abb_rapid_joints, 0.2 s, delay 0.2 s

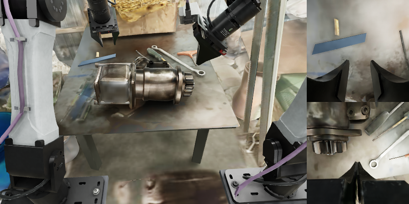R joints 5 94 68 -48 -38 -78, 333 -125 103, 17 63 -76, 99 -8 15, 0. L joints -9 125 107 -41 -7 -15, 514 167 84, 52 5 -85, 15 -99 3, 40. Camera -181 24 428, 73 -2 -69, -5 -100 -2
T_ROB_R: MoveAbsJ [4.5,93.6,68.2,-48.4,-37.9,-78.4], vmax, fine, tool0;
T_ROB_R: g_MoveTo 0.0;
T_ROB_L: MoveAbsJ [-8.5,125.0,106.5,-40.7,-7.3,-15.4], vmax, fine, tool0;
T_ROB_L: g_MoveTo 39.9;

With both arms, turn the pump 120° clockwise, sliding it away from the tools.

T_ROB_L: MoveAbsJ [-15.3,121.5,113.8,-59.8,-10.8,-27.5], vmax, fine, tool0;
T_ROB_L: g_MoveTo 51.3;
